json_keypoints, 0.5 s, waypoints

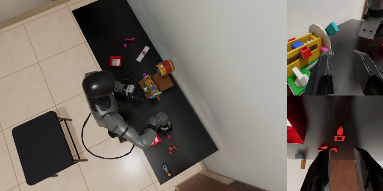R 267 -310 52, 7 -54 -84, 99 13 0, 33. L 219 -32 126, 68 -72 -13, -72 -69 0, 29. Camera 87 -322 1257, 12 25 -96, 90 -44 0
{"right": {"points": [258.9, -244.5, 152.4, 241.2, -313.1, 52.0, 293.5, -306.1, 51.9]}, "left": {"points": [137.3, 53.9, 141.7, 201.7, -49.1, 125.8, 236.9, -15.6, 125.8]}}

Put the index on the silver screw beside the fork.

{"right": {"points": [260.7, -249.2, 152.2, 242.6, -320.3, 53.5, 296.2, -314.2, 54.0]}, "left": {"points": [137.9, 54.1, 141.3, 202.3, -48.8, 125.2, 237.5, -15.3, 125.4]}}
